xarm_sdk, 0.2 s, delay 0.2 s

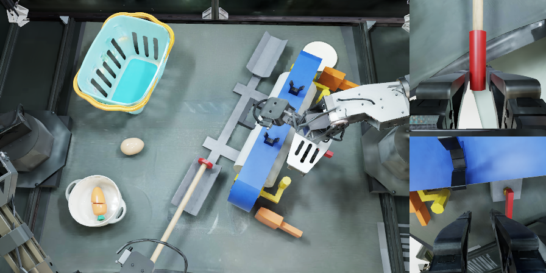R -37 -192 128, 1 -2 -100, 86 -52 1, 23. L -317 158 63, 32 -14 -94, -44 -90 -1, 20. Camera -280 9 855, 36 2 -93, 2 -100 -1
right.set_servo_cartesian([-37.2, -192.2, 128.5, 179.2, 0.5, 58.9])
right.set_gripper_position(286)
left.set_servo_cartesian([-317.2, 158.1, 62.8, -179.2, -20.2, -26.3])
left.set_gripper_position(243)

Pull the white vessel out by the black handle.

right.set_servo_cartesian([11.3, -180.7, 191.1, 178.1, -2.1, 40.5])
right.set_gripper_position(298)
left.set_servo_cartesian([-317.5, 158.2, 62.9, -179.3, -20.2, -26.4])
left.set_gripper_position(0)
